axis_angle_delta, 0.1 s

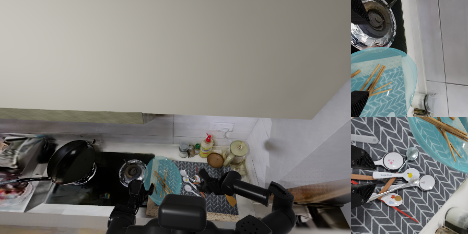R 391 -149 98, 31 33 -89, 74 -67 1, 23. L 376 231 182, 81 -11 -57, -16 -99 -3, 105. Camera -79 31 1390, 65 1 -76, 3 -100 2

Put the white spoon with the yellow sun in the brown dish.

right position: 0.3 0.9 -2.4; rotation: -0.09 0.77 0.63 0.9; gripper: 2.4
